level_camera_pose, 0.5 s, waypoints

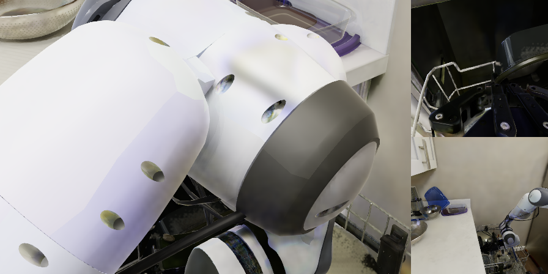R -70 752 753, -46 34 82, 89 15 44, 5. Camera 568, 0 57 82, 100 0 0
R482688438454534582589515544005

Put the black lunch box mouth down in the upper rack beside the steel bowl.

R483689439455535582589514543000
